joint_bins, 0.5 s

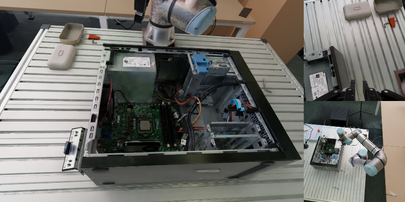R joints 46 -127 130 -98 -99 -120, 111 251 241, 16 -4 -99, -24 -97 0, 17. Camera 129 734 483, -12 -59 -80, -99 6 10

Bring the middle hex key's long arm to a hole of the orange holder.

227 132 130 116 117 129 51
